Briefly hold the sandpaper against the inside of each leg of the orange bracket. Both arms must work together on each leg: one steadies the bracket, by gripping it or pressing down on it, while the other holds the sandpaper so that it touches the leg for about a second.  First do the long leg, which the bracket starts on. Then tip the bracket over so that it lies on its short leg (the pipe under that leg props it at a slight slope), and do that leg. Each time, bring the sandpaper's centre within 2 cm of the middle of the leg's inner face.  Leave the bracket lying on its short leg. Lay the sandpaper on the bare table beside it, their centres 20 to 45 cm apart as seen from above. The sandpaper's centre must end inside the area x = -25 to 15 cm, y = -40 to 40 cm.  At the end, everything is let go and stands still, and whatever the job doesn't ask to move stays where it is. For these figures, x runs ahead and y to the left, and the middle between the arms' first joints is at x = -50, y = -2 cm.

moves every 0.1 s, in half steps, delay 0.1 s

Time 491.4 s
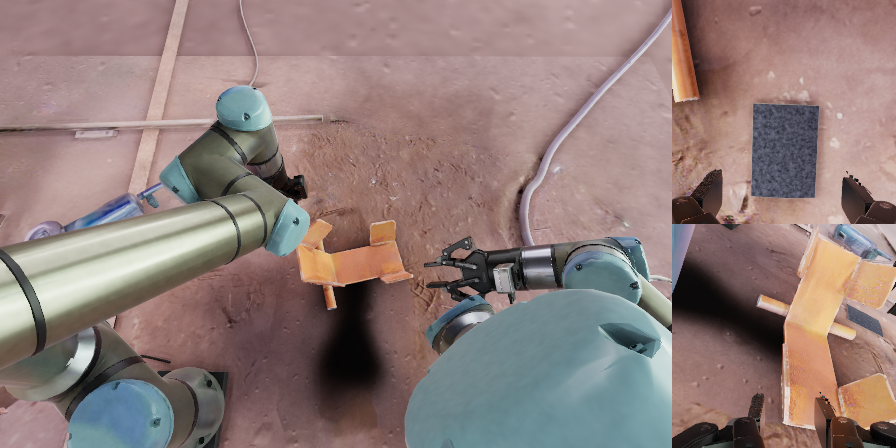C565 R545665300422561511481460590038 L464671345500600500400500498083

R452534504496492518500 L496554497
R438544505495490523500 L495566497
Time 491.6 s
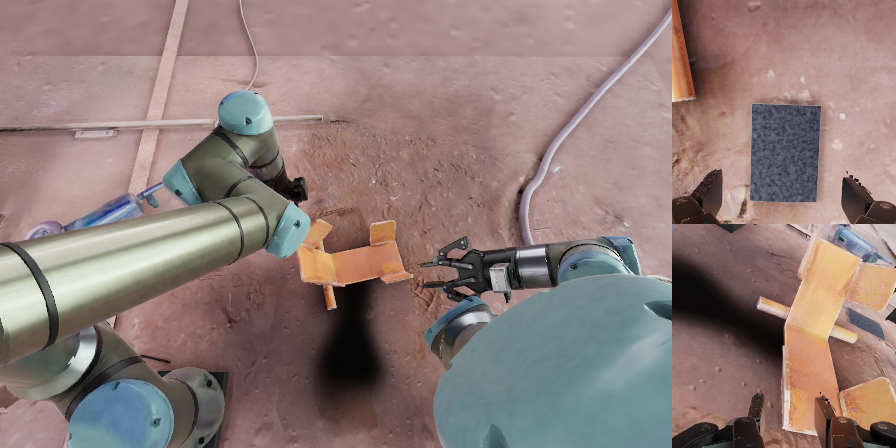C565 R543667301420559509481460589038 L464674345500600500400500498083

R438544505495490525500 L495560497
R450536506496490520500 L496542499
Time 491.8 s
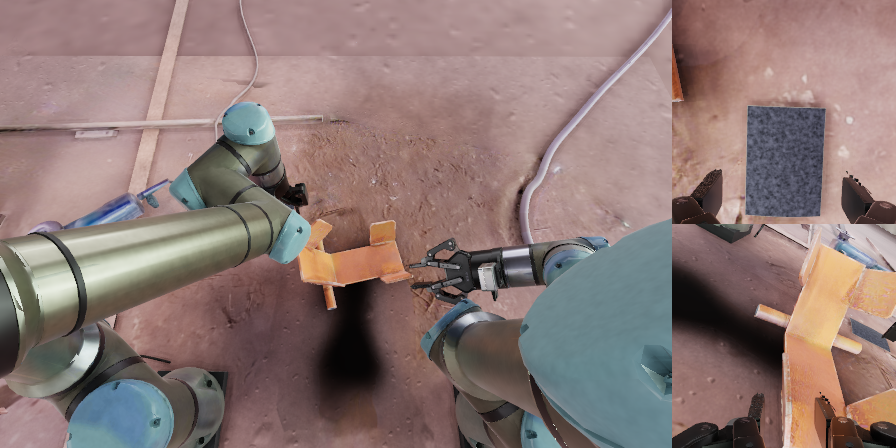C565 R537671301415552506481460589038 L464680344500600500400500498083

R469522504498494512500 L498522500
R481514502499496506500 L496514499
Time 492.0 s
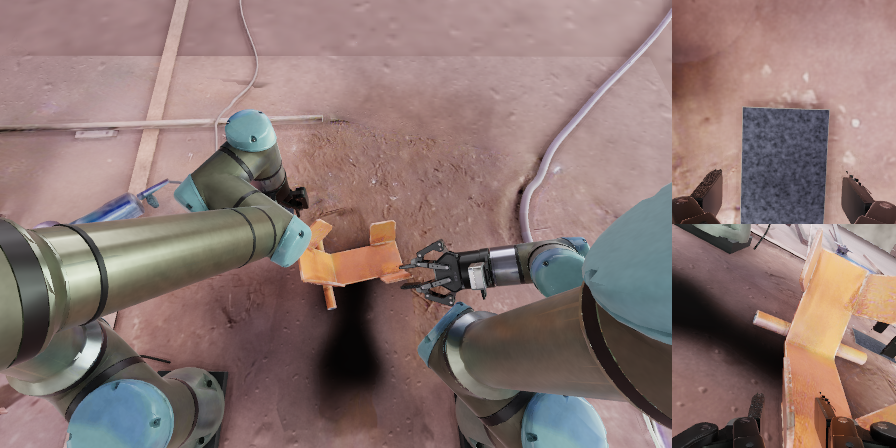C565 R533674302412548503481460589038 L463684344500600500400500498083

R494506501500500502462 L496506499500502500460
R498502500500500502462 L498502500500502500460
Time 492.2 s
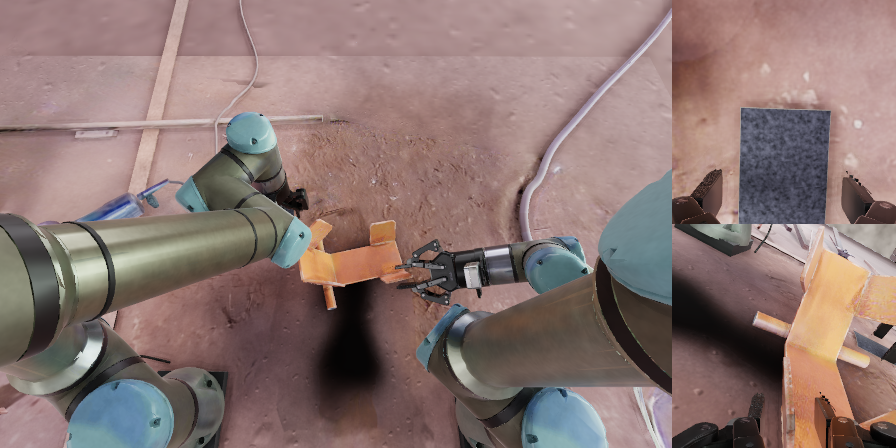C565 R532675302411546502481460589037 L463685344500600500400500498082

R500500500500500502463 L498500500500500500460
R500500500500500500480 L498500500500500500470
